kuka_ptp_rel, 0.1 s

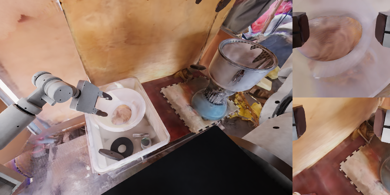R joints -117 -33 -19 77 -99 97 58, 611 -708 787, 64 -35 -68, -68 -68 -28, 101. L joints -140 -99 151 -71 -37 76 -110, 651 -50 265, 25 -39 -89, 64 -62 45, 102. Torso joints 72. Base. Head -29 48. Camera 54 -29 956, 58 -32 -75, -48 -88 0

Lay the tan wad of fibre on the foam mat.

R: PTP_REL {A1 -4.82, A2 -4.48, A3 -2.51, A4 0.65, A5 4.77, A6 -5.45, A7 3.98}
R: GRIP(101.0)
L: PTP_REL {A1 0.00, A2 -0.05, A3 0.00, A4 -0.02, A5 0.00, A6 -0.03, A7 0.00}
L: GRIP(101.4)
SET_base({forward 0.0, left 0.0, turn_left -0.14})
